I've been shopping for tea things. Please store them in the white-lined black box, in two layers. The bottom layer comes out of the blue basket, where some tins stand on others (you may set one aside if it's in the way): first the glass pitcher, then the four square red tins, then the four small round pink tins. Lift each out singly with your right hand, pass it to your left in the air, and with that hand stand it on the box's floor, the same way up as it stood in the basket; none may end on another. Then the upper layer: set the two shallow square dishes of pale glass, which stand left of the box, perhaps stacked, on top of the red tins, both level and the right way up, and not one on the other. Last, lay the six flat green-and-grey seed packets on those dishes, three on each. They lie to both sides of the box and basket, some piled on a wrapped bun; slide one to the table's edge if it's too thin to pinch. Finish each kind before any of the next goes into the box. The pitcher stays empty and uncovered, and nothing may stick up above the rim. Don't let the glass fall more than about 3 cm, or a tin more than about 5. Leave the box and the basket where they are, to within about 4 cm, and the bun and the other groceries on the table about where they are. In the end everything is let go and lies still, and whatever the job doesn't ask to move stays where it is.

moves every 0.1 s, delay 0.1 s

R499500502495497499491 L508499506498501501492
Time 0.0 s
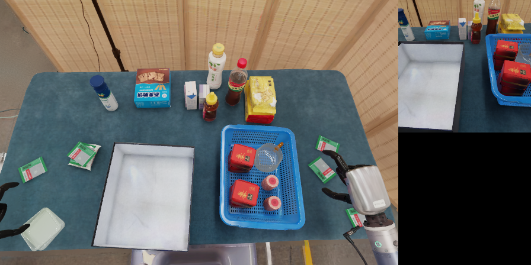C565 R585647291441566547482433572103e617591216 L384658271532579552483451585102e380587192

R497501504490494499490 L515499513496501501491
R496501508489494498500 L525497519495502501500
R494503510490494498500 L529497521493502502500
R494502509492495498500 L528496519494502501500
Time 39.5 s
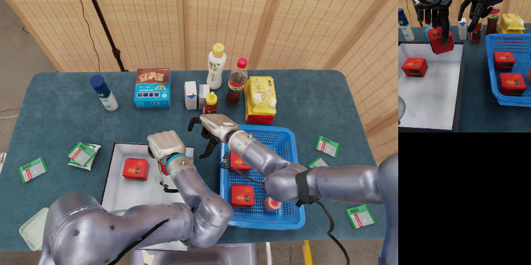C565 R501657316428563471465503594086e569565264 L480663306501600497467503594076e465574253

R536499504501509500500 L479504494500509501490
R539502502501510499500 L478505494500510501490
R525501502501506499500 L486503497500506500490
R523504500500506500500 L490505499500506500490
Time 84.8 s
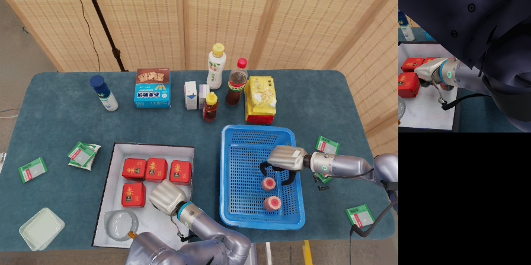C565 R564687297477578441418517554052e607610237 L479697283507599511426498567039e484605241

L480501500499495500490
L486500501499496501490
L489500501500497501490
L489500501500497500490
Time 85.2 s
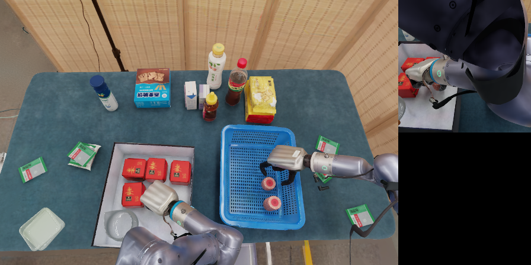C565 R564687297477578441418517554052e607610237 L473697283506599510423498563039e482605244

L489500500
L492502501
L494504501500499500490
L495505501
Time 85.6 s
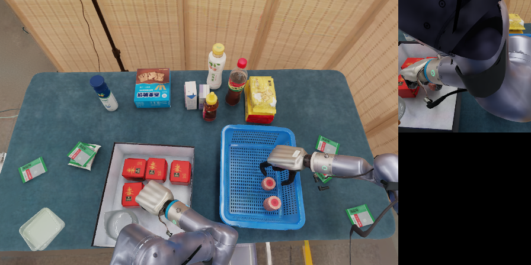C565 R564687297477578441418517554052e607610237 L470698283506599510421498562039e480605245

L496506501
L497507501
L499505500
L499503499e504500497
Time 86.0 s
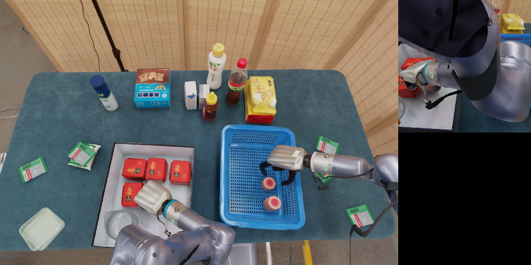C565 R564687297477578441418517554052e607610237 L469700283506599510421498561039e480606245

hold
hold
hold
hold
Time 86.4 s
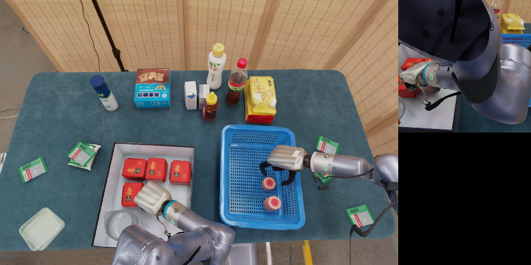C565 R564687297477578441418517554052e607611237 L469700283506599510421499561039e480605245

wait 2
R500508500500500500506 L500500500500500500520
R499516501500500500506 L500500501500500500520
R498519500500500500505 L500491501499500499517
R498518500 L501482500498500497506
R500516499 L501475500495500494500
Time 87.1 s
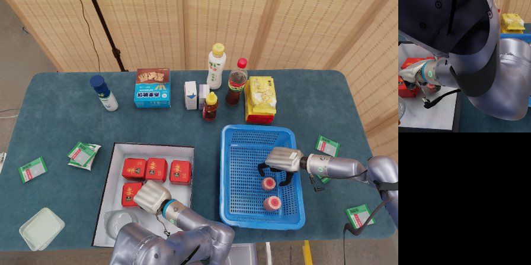C565 R564693297477578442418517554053e605614238 L469698283507599510421500562048e479603246

R500512499 L500476499494500493500
R499508499 L500482500496499494500
R499507500 L500486499496499495500
R500506500 L501488499496500495500
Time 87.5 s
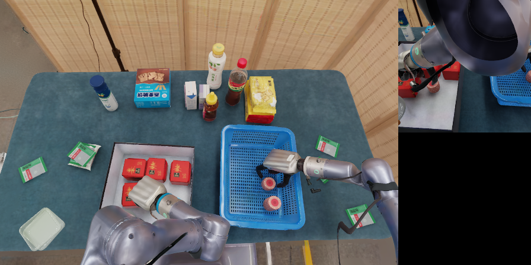C565 R564697297477578442418517555054e603617239 L469689284515599504421509561048e473591251

R500505499 L501489500497500496500
R500504499 L501492499497500497500
R500504500 L501493499498500497500
R500503500 L501494499498500497500
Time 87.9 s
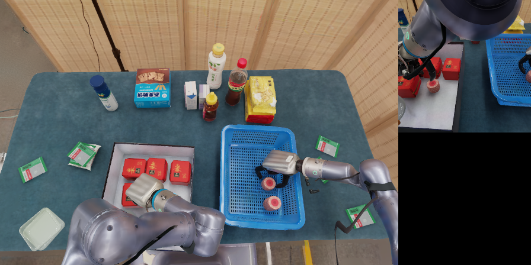C565 R564700297477578442418517555054e602618240 L469684284520598500422516561048e468584253

R500503500 L501494498497500497500
R500503500 L501494499497499497500
R500502500 L501495499498499497500
L501498499
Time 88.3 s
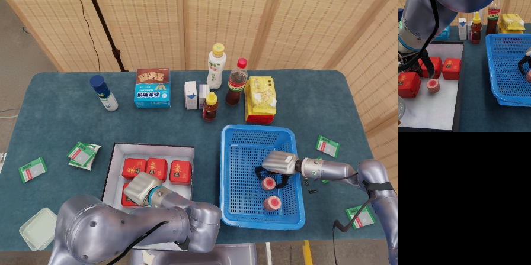C565 R564701297477578442418517554054e601619240 L469682284523597497422520560048e466581254

L501501498
L502502498
L502501498
L501501498
hold
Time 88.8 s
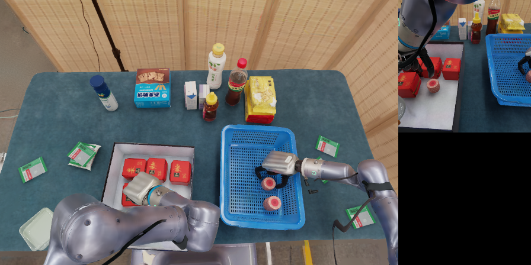C565 R564701297477578442418517554054e601619240 L469681283524597497423521560048e465580254

hold
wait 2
R500500500500500499460 L501492501501504500507
R500500500500500499460 L501483502502508500507
R501494500500500500465 L501477506504510500505
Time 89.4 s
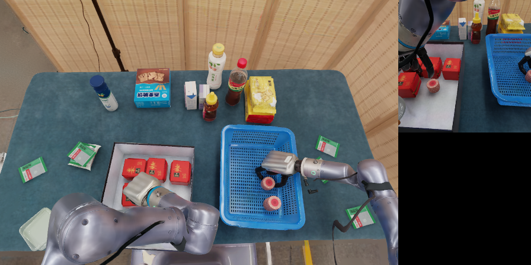C565 R564701297478578442418517554040e602619240 L469680283524597496425521562050e464578254

R501487500499500500465 L501476508504510500500
R496475501500506500465 L501477510503510500500
R493467502501511500490 L501478512503510500500
R490468504501512499490 L502482512503508499500
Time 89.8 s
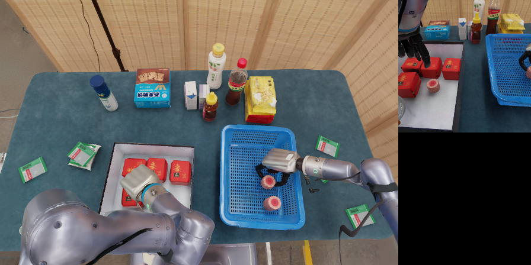C565 R562693297474577442421517559040e605614237 L469671286523597497434518573051e461570253

R485472506501511499490 L502485511503507500500
R482474506501509499490 L501487510502506500500
R480478507501510499490 L501488510502507500500e489493500
R475479508502510499490 L501489512502507500500
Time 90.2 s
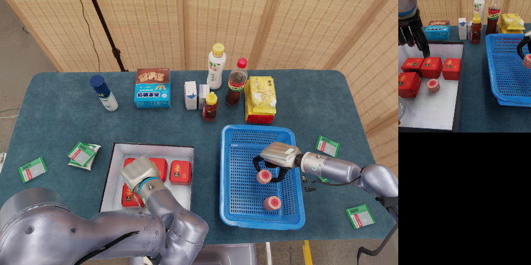C565 R554681299464577447433518572040e611602233 L470665291523597498444516581051e457565252

R473480508502508499490 L500490511502506500500
R473482509502508498490 L501490511503506499500
R471484509501508498490 L502491511502506500500
R471485508502506499490 L501492511502506500500
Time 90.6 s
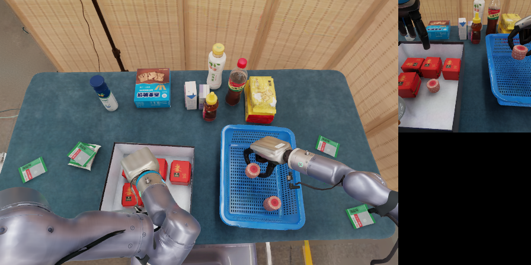C565 R542674302457577452444519581040e606585241 L471661295523597498452514587051e453563252

R470485510502507499490 L502493513502506499500
R468487509501508499490 L501494512502506500500
R468486510502508500490 L502494512502506500500
R467488508501509500490 L503496511502506500500
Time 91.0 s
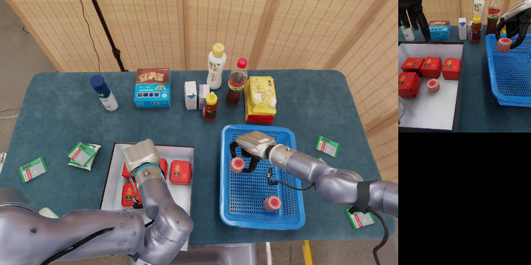C565 R530669305453578458453518586040e590568255 L472659300524597498460512591051e451561252

R465490507501509500490 L503497511503506500500
R465491507501508501490 L502498510502507500500
R466494506500509501490 L503499510502507500500
R465496506500510500490 L504500511502506500500
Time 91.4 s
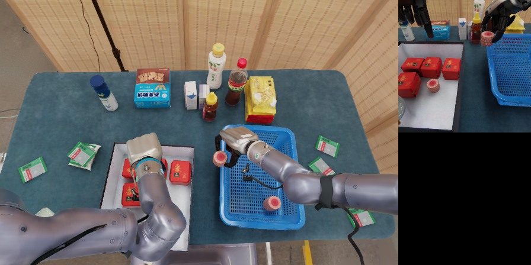C565 R516666308448578465465517592040e572562261 L474658304524597499469509595051e449561252

R467496504500508500490 L504502509502506500500
R468499504500509500490 L505504509502507500500
R468500506501511500490 L507507508502509500500
R478500502500506500490 L505505505501506500500
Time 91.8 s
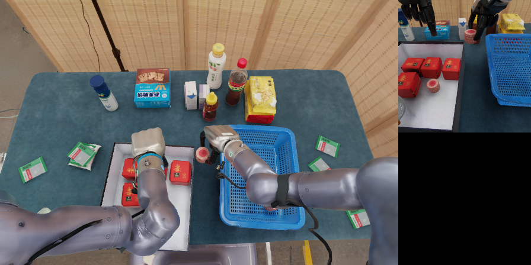C565 R504666310444578471476518595040e556560264 L476658307524597500478506597051e447562253

R483502502500506500490 L505508504501506501500
R484504504500508500490 L507510505502507501500
R485502500500505500490 L506509503502505500500
R490503500501505500490 L505509502501504500500
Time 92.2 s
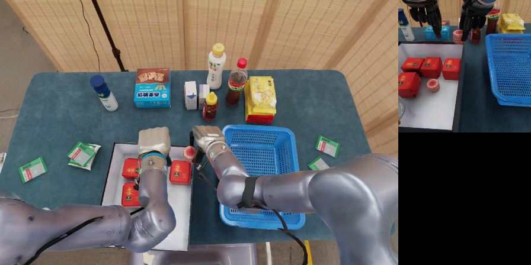C565 R496667310442578476484518597040e544561264 L479661309524597499487504599051e447565254

R490504502501506500490 L506510502501504500500
R490504500500505500490 L505510501501503500500
R492501500501503500490 L504508500
R494500500 L503507501
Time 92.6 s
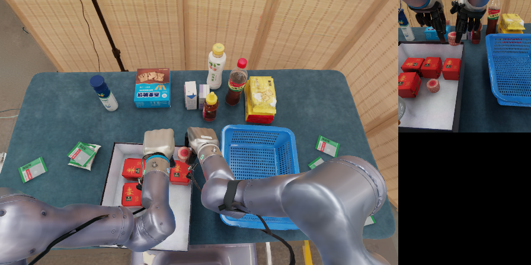C565 R492668310440578480491518598040e537563263 L482666309524597499492503600051e448569255

R494500500500501500490 L503506502
R496500501 L502504501
R495500500 L503503501
R494500500 L503504502
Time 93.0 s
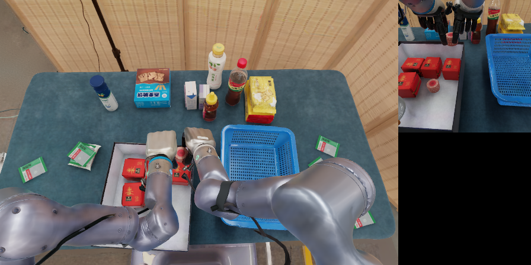C565 R490669310440578481492518598040e535563263 L483668310524597499492503600051e449571256

R495499500 L503504501
R498499500 L501502501
hold
L499499502
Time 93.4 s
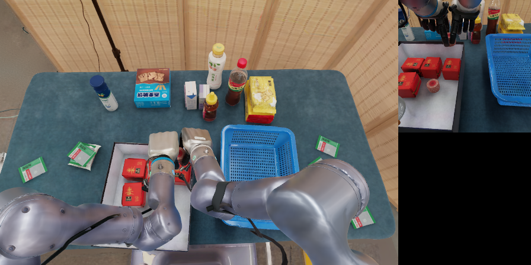C565 R488669310440578480491518598040e534563262 L484669310524597499492503600051e450572256

hold
hold
hold
hold
hold
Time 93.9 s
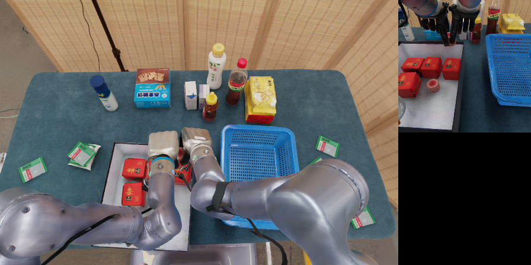C565 R488669310440578481492518598040e534563262 L484669310524597500492502600051e450572256

hold
L500500500500500500460
L500500500500500500460
L500500500500500500466
L500500500500500500466
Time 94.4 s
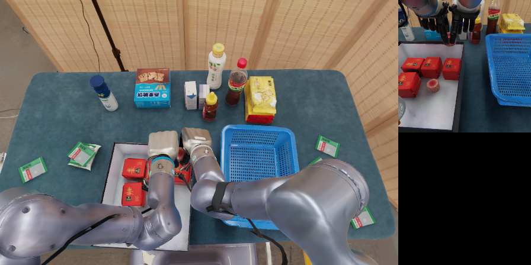C565 R488669310440578481492518598040e534563262 L484669310524597500492502600039e450572256

L500500500500500500466
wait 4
R500500500500501500523
R500500500500501500523
R500500500500500500519
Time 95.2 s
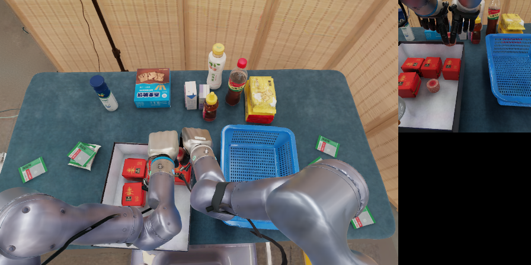C565 R488668310440578481492518598044e534563262 L484669310524597500492502600039e450572256

R500500500500500500507
R501501500500500500505
hold
hold
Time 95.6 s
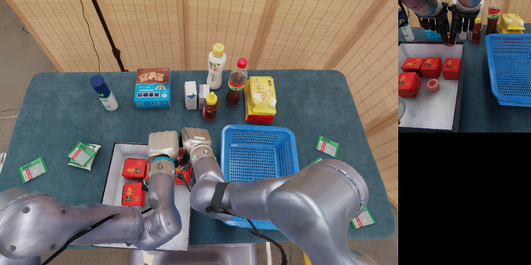C565 R488668310440578481492517598052e534563262 L484669310524597500492502600039e450572256

R507494500 L494500499
R514488501 L487500499
R524486499500497501500 L480500497500505500490
R532488495500494502500 L479500495500509500490
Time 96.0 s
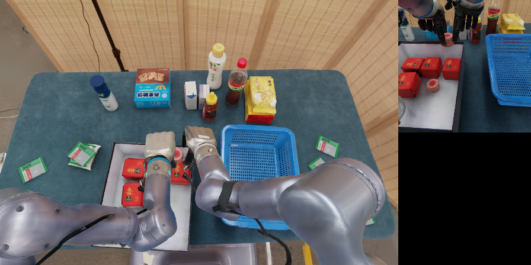C565 R493665310440577480490518598052e540560262 L480669309524597499495502600039e446571256

R529492495500495501500 L481501494500508501490
R528496492500493502500 L486502491500509500490
R530499487499490503500 L490503488500510500490
R536502487499489503500 L489505486499510500490
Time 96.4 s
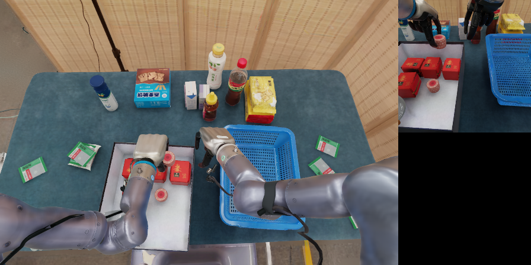C565 R506663306440575473479518596052e558558262 L474670305523597496509502600039e436570255

R534502487499489503500 L492505483499511500490
R535504486499489503500 L494506480500511500490
R533504485499489503500 L497507480500510500490
R534505485499488503500 L499508479500510500490
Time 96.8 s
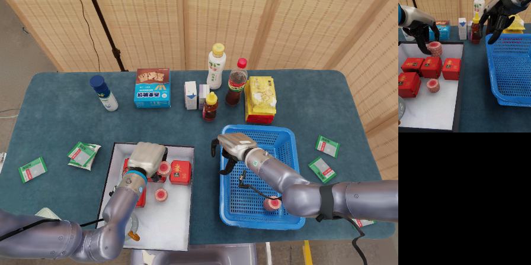C565 R517664301441572463464518592052e578561258 L473672299523597492523502597039e429571254

R535505486500488503500 L501508478500510500490
R537506486500488502500 L502509477500510500490
R531508484499488502500 L504511477500510500490
R525507492500493500500 L502508486500506500490
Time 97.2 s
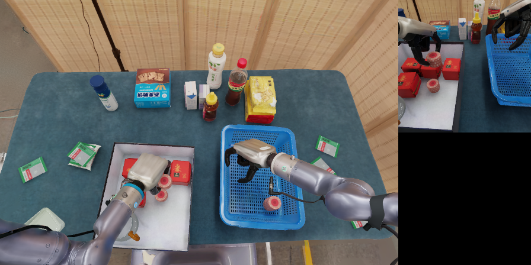C565 R529665295445568452448517584052e601573245 L474675290521597489537502593039e424575254

R529507492500494501500 L503509485499506500490
R529506489500491503500 L505510481500509500490
R532507483496492506500 L507514476499511500490
R529506482496491506500 L508516476499511500490
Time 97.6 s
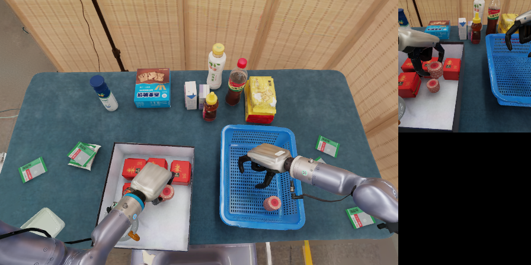C565 R543669290453569444435515574052e614599227 L476680282519597486550502587039e421580254

R524505484497491505500 L507515479500510500490
R525507484497491505500 L507519479500512500490
R526508484497490505500 L508523480500514500490
R516505489497494503500 L505517486499509500490
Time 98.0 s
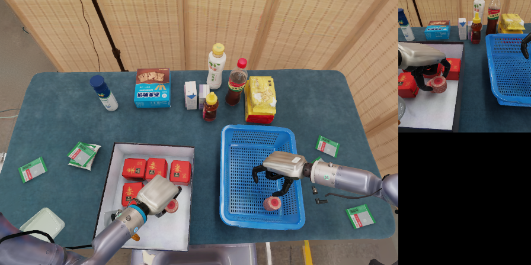C565 R553672285457565437425513565052e613608223 L479686275517597484562502578039e420586254

R511504491498495503500 L503516491499508500490
R514506492500493503500 L504517493500509500490
R511506493499496502500 L502514493500507500490
R506504495499497502500 L501512496500505500490
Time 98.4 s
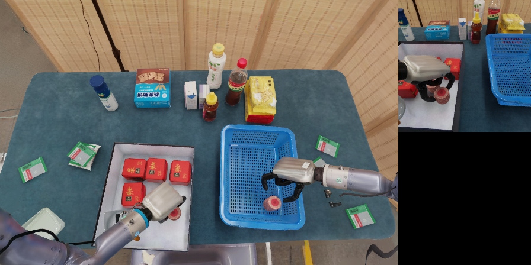C565 R560675281461562432419512558052e611612225 L481693270515597481573503569039e419591253

R507506496499496501500 L500512499500505500490
R507506496499497501500 L500512497499505500490
R503505496 L500510499
R503506497499499501500 L500508499
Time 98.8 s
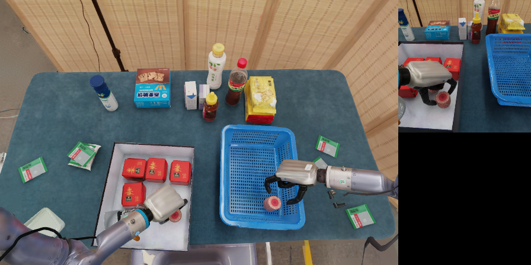C565 R563677280463562431417511554052e610613227 L481697270513597480576503564040e419594253

R502507498 L500508499
R501505499500499500500 L501505499
R500506499 L500505499
R500507499 L500507499
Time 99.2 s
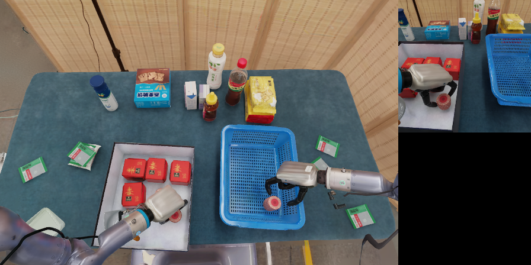C565 R564679280463562430416510553052e610614228 L481700270513597480577503564040e419596253

R500506499 L500506499
R500503499 L501502499
hold
hold
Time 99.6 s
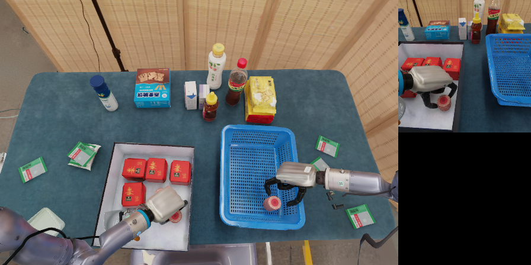C565 R563680279463561430416511553052e609615229 L481701270513597480576503564040e419597253

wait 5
R500509500500500500505 L500500500500499500520
R499518500500500500505 L500500500500499500520
R499520500 L500491500500500500516
R499518500 L500483500500500500506
R499514500 L499476502
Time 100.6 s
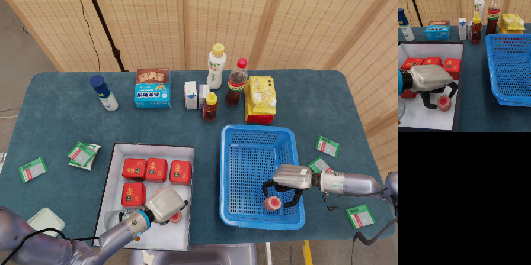C565 R563687279464562430416511553053e607618230 L481699270514597480576503565048e419596253

R499510500 L499476502
R500506500 L498481502
R500506500 L498485501
R500505500 L498487500
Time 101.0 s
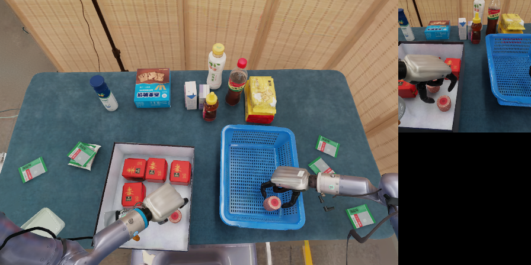C565 R563691279463562430416511553053e605620231 L481690270514597480576502565048e419587253

R500504500 L499489500
R500503500 L499491501
R500502500 L499492501
L499493500
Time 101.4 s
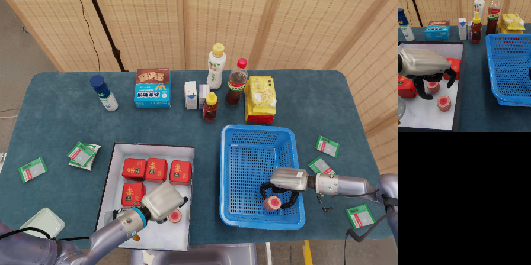C565 R563692279463561430416511553053e605621232 L481685270514597480576502565048e418583253

L499494500
L498494500
L498495500
L499497500
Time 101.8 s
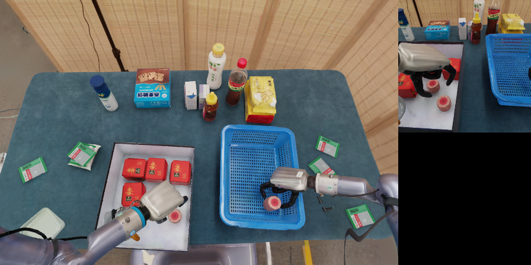C565 R563692279463561430416511553053e605621232 L481683270514597480576502565048e418581253

hold
hold
L498501499
L498501499
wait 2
R500500500500500500460 L499492504501496502507
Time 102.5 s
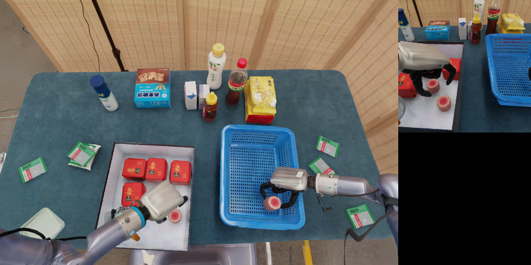C565 R563692279463561430416511553053e605621232 L481682270514597480576502565048e419578253

R500500500500500500460 L500482508502491502507
R500493500500500500465 L503474516503488501505
R500486500500500500465 L501474520502488502500
R494475506500503500465 L500474525503488503500
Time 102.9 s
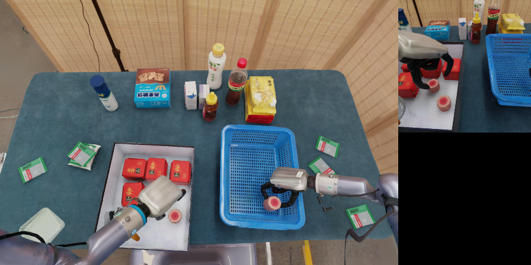C565 R563691279464561430416511553040e605620231 L480676274513598484567504574051e423574253

R487467511500506500490 L500474527503488503500
R480471516502509500490 L500479523503489502500
R477479518502512500490 L500484518503491501500
R476483518501512500490 L500486516502492501500
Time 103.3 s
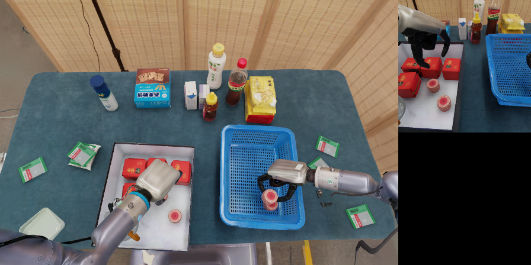C565 R555679284455560434423511563040e610615226 L479667284511599489552503585051e431564252

R485489512501508500490 L500490512501495501500
R483492513501508499490 L500491512502495501500
R477492516500512499490 L499490514502493501500
R471489519502512500490 L500487518502492501500
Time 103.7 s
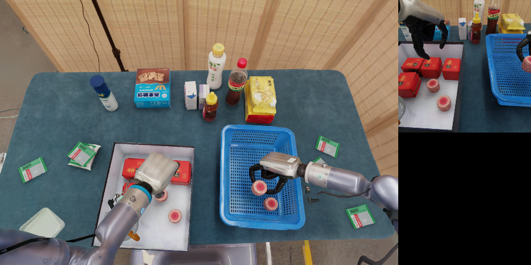C565 R546675290446560441433512574040e612612224 L478663289510599492543503590051e435560251

R483493513502507500490 L501491513502496501500
R482495512502507499490 L501493511501496501500
R474494516500511499490 L499493514501493502500
R468492519502511499490 L500491518502492502500
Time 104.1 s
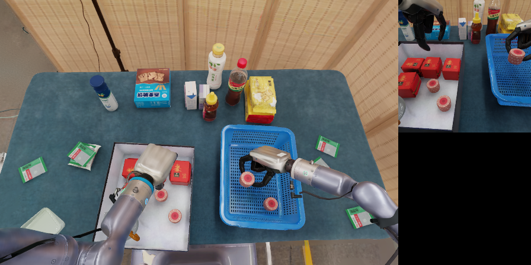C565 R536673295437559449445513583040e611604230 L477660295508599494535503594051e439557250

R481494514503507499490 L502494511502495501500
R481495513503506498490 L502497509501495500500
R474495516501510499490 L500497512501494501500
R469491520503511499490 L501495515502493502500
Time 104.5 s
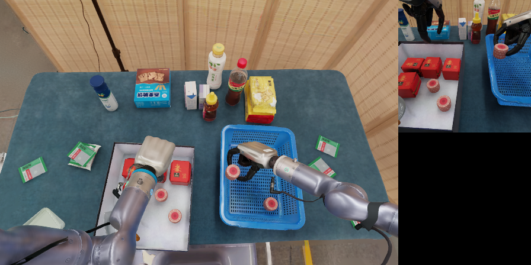C565 R525672300433561458456512589040e604587245 L477658300507600497526501597051e444555249

R480494515501509500490 L502497509501495501500
R478496512500508500490 L503499508501495501500
R471496514500510500490 L502500511502493501500
R463494514500511501490 L503499513502492501500
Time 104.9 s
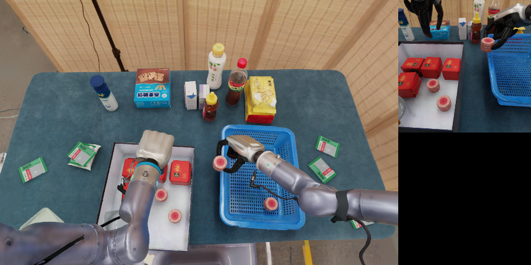C565 R517670306429562467467511594040e591578258 L477657303506600499518500598051e449555249

R478497508500507501490 L502499508501495501500
R478498507500506501490 L504502508501494501500
R472498511500509500490 L504506510502491502500
R473496508501506501490 L505504508502493502500
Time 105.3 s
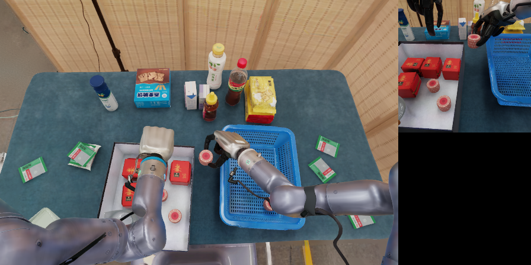C565 R507670309425561476478512597040e578577265 L477658307504600501508499600051e455557249

R478498506501505501490 L506508506502492502500
R480499507500505500490 L507511507502490502500
R482497504500503500490 L507509504501493502500
R485497503 L507509502501495501500
